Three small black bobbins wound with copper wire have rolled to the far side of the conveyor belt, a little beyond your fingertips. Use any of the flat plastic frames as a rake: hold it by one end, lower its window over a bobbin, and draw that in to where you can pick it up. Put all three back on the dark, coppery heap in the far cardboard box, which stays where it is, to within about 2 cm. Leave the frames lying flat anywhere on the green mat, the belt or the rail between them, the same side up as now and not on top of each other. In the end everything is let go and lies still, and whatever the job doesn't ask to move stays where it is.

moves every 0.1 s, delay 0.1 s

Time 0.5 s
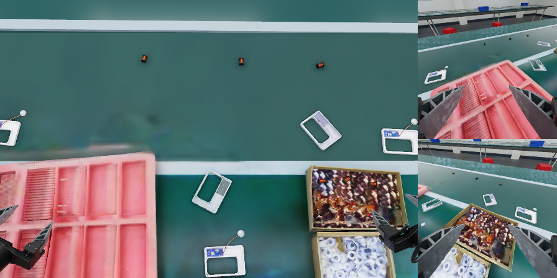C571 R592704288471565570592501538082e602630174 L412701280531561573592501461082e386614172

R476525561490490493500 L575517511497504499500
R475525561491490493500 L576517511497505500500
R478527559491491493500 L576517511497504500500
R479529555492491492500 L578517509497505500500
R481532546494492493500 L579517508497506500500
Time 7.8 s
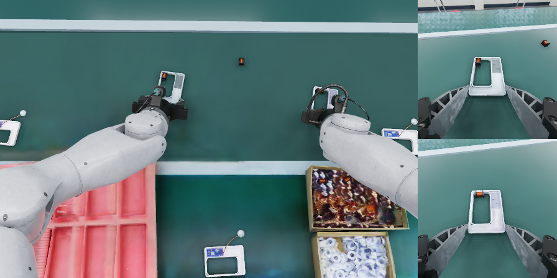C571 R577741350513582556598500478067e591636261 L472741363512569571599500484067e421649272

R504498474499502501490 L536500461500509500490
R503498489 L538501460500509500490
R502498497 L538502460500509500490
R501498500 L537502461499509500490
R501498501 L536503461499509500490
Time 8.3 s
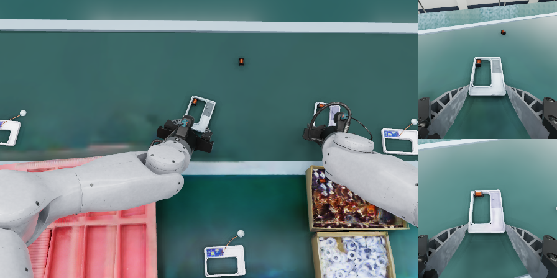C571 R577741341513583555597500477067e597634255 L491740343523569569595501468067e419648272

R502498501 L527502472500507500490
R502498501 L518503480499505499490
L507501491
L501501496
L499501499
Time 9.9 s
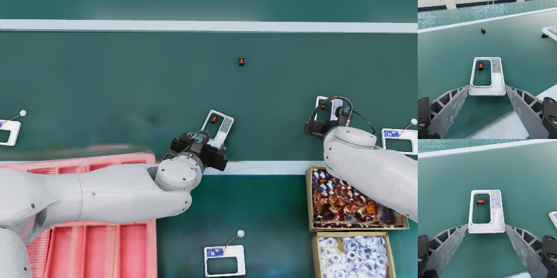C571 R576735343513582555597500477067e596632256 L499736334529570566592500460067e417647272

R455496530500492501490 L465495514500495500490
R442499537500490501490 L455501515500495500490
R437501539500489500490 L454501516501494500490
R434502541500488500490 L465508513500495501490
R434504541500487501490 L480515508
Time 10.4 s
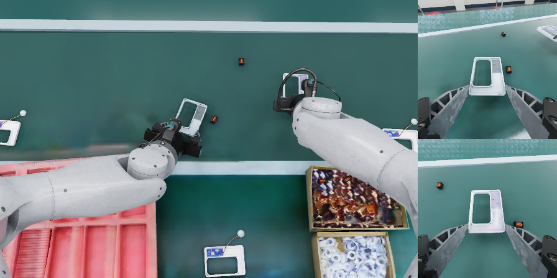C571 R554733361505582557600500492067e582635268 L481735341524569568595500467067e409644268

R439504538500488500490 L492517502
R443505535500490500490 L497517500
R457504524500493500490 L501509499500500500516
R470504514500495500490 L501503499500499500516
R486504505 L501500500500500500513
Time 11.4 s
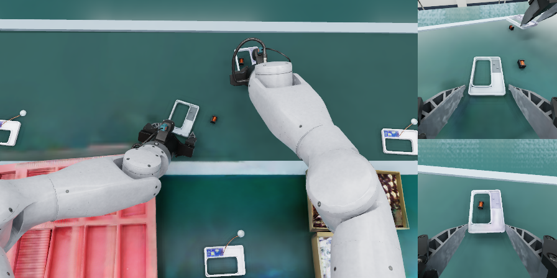C571 R528734380494582557599500511067e551644277 L478741342523569568595500469081e410646268

R499502498
hold
hold
hold
hold
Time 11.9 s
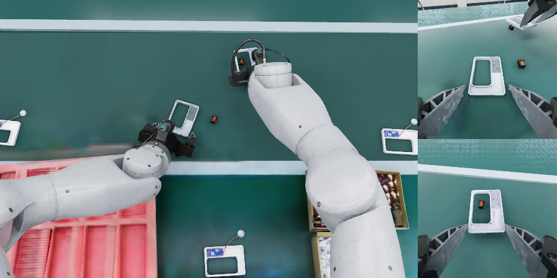C571 R527734380494582557599500511067e550645277 L478741342523569568595500468081e409646268

R499506498 L500492500
R498513496 L500484500
R498516494 L493473499501498500500
R499515493 L486466497500496500500
R506508480 L469468491500491499500
R511503468 L455471488501487499500
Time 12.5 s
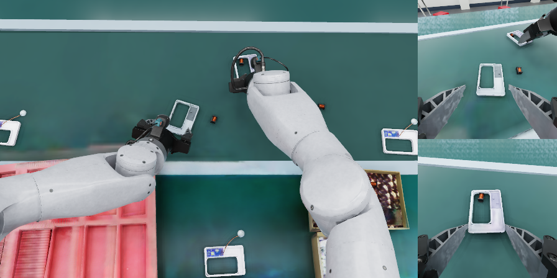C571 R527740377494582557599500511067e552647275 L473730341519569569596500473081e404640265

R519498457499502501490 L448477484500485500500
R522498450500503501490 L450476485500485500500
R520497448500503501490 L464483489500490499500
R521498449 L478489493500494499500
R515498464 L490495496500497500500
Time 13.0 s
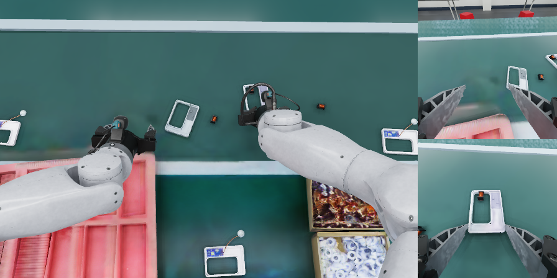C571 R534741353496582557600500508067e576640270 L451719336504569572600500494081e391634255

R511499476499502500490 L497498499
R506498490
R501498498
R500498501
R500498501
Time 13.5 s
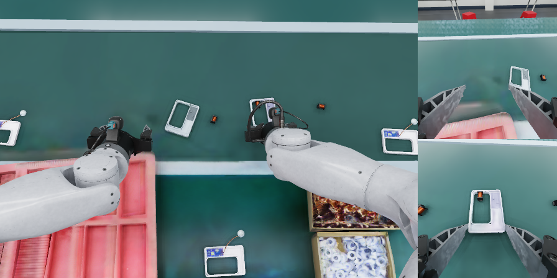C571 R537741344497583556600500507067e584638266 L450718335503569572600500496081e389633254

R500498501
R500498501
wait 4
R499494502
R499487503
R501482504
R503481505
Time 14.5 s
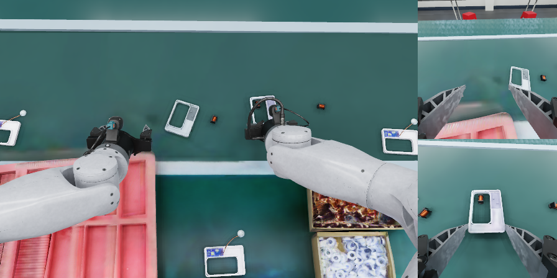C571 R537737345497583556600500506067e585636265 L450718335503569572600500496081e389633254

R516488503501502500490
R528496500501503500490
R538502498500504500490
R541503498500504500490
R530510498
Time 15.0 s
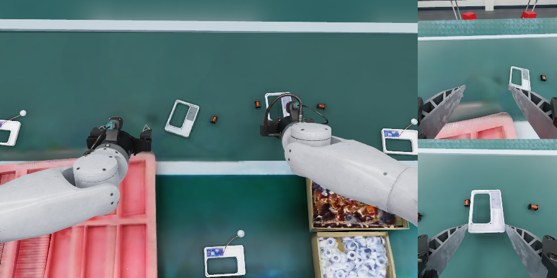C571 R548734345498582557600500502067e590634262 L450718335503569572600500496081e389633254

R519516498
R507518498
R502517498
R498511499499500500516
R499505498499500500516
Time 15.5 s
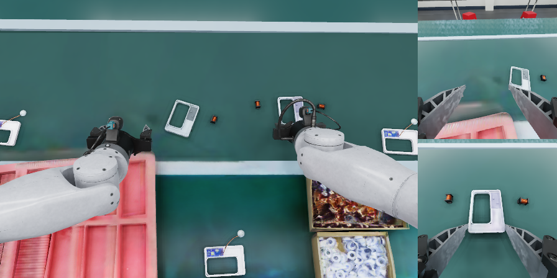C571 R555740345500582557600500500068e592636260 L450718335503569572600500496081e389633254

R499501499500500500513
R499501499
R499494499
R499487499
R495480504
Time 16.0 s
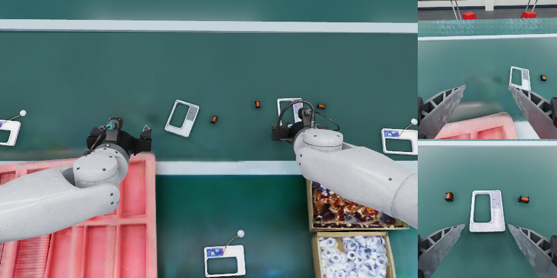C571 R555739344500582557600500500082e591635261 L450718335503569572600500496081e389633254

R491478507499500500500
R476486514498499500484
R464494522497499500484
R453499526496498500477
R450502527496498500484
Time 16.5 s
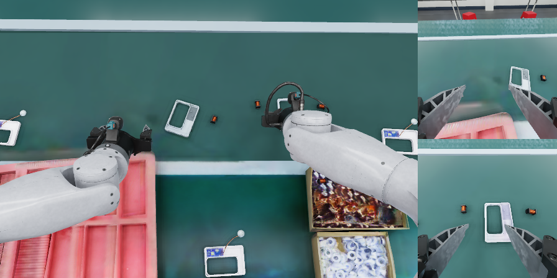C571 R545733351500585553600500500064e586634265 L450718335503569572600500496081e389633254

R461502519498498500487
R474502511499499500493
R489503504
R495502501
R499501499
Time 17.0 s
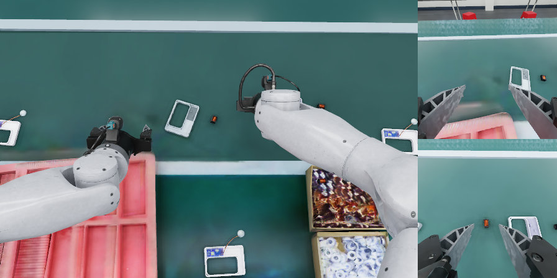C571 R532733359499586551600500501047e573637273 L450718335503569572600500496081e389633254

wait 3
R499509501
R499517504
R499520504500500500487
R499519504500500500487
R499511503500500499460
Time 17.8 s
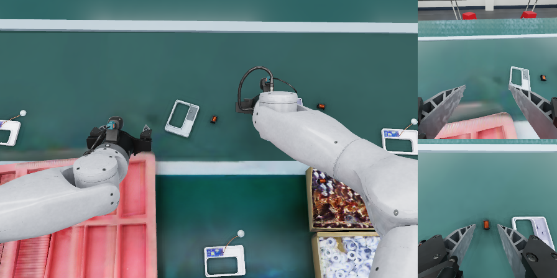C571 R532739360499586550600501501038e570640273 L450718335503569572600500496081e389633254

R500504501500500499465
R500500500500499500481
R501500500500499500488
R502500500500500500488
R502500500500500500488
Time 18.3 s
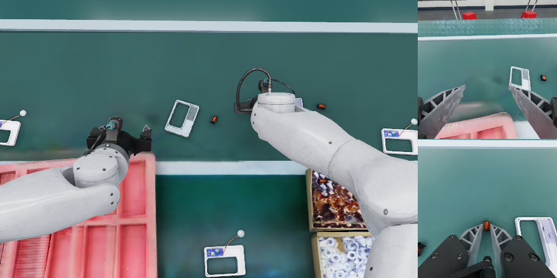C571 R532741360499586550600500502013e569641273 L450718335503569572600500496081e389633254

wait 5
R500493499
R501485499
R505474494
R510466489
R521470477
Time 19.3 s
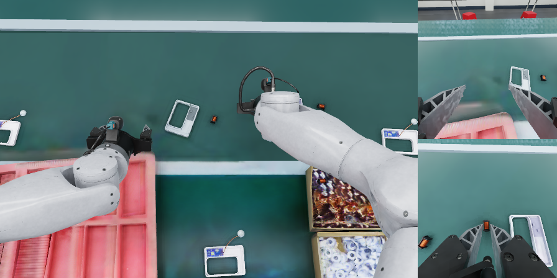C571 R534733356499587549600500502013e577636270 L450718335503569572600500496081e389633254

R530477467
R540481456
R543480452
R545480450
R545482450
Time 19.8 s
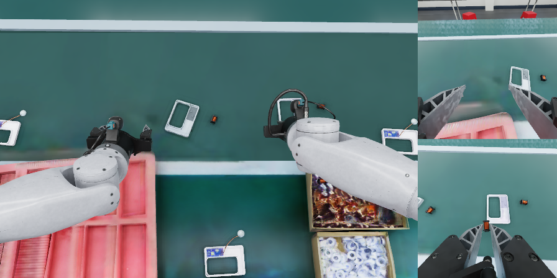C571 R549724336499587550600500503013e597628256 L450718335503569572600500496081e389633254

R545486449
R545489448
R545493448
R545496448
R538501457
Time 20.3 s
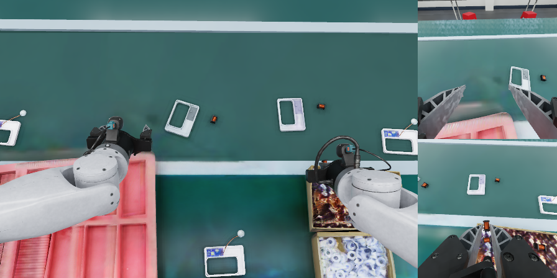C571 R569719309498587550600500504012e612624226 L450718335503569572600500496081e389633254

R531505466
R517516480
R508526489
R502524496
R500519499
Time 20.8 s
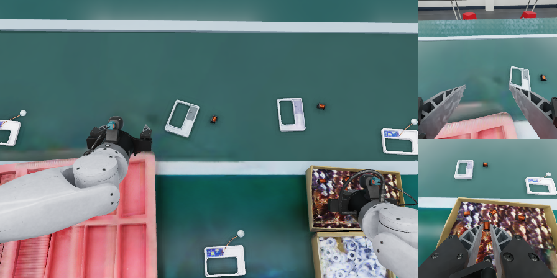C571 R580726296499586550600500501012e614624210 L450718335503569572600500496081e389633254

R499510501500500500514
R499503501500500500514
R499501500500500500511
hold
hold
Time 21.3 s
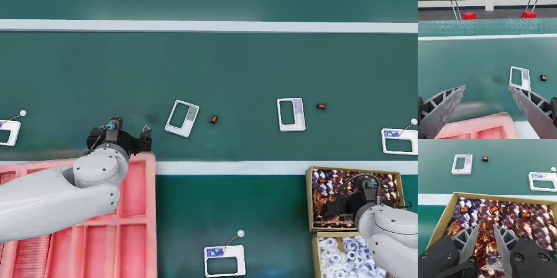C571 R579729296499586550600500501025e614624213 L450718335503569572600500496081e389633254

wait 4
R500492503
R500485505
R498479516
R498477524
R495483543501501500513
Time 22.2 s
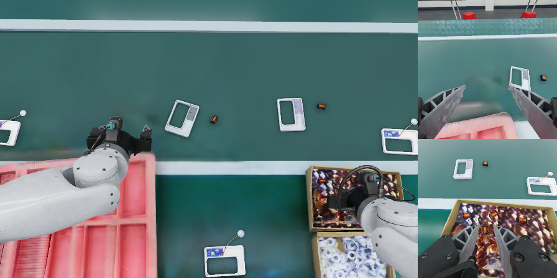C571 R579724299499587549600501501025e614624215 L450718335503569572600500496081e389633254

R494491557501502499513
R491498568501501499513
R489504571501502499507
R489512571501503499506
R487519567500503500500
